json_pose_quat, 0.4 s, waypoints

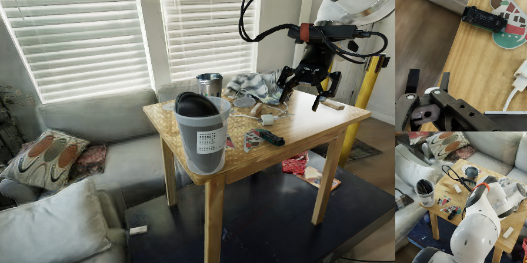R 404 73 65, -4 60 -80, 100 9 2, 83. Camera 163 590 284, 70 -53 -48, -63 -78 -7
{"arm": {"position": [0.404, 0.073, 0.065], "rotation": [0.229, -0.637, -0.703, -0.220], "gripper": 0.083}}

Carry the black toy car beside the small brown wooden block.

{"arm": {"position": [0.396, 0.126, 0.063], "rotation": [0.217, -0.717, -0.611, -0.258]}}
